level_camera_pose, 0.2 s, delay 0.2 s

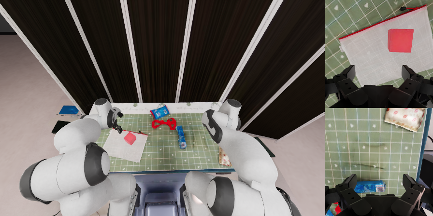R 365 822 445, -4 100 3, 4 3 -100, 85. L -345 889 492, 0 100 0, 85 0 -53, 85. Camera 1080, 1 78 63, 100 -2 0
R591706361496600503504503400085 L414722373500600500585500447085

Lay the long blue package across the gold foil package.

R633726357499600500512500401085
